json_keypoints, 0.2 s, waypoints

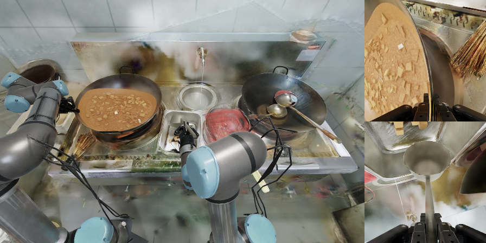R 498 -44 240, 99 4 -14, 0 96 28, 16. L 602 591 245, 21 -44 -88, -35 80 -48, 8. Camera -75 -14 965, 63 -1 -77, -2 -100 0
{"right": {"points": [379.7, -49.0, 257.2, 498.3, -61.8, 234.9, 498.4, -26.9, 245.1]}, "left": {"points": [576.6, 643.7, 350.2, 596.8, 602.6, 238.4, 606.5, 580.1, 251.9]}}

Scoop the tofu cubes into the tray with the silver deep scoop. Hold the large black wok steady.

{"right": {"points": [380.8, -49.1, 254.9, 499.4, -54.1, 235.2, 499.5, -34.8, 240.8]}, "left": {"points": [576.6, 643.7, 350.3, 598.1, 599.5, 240.3, 605.2, 583.1, 250.2]}}
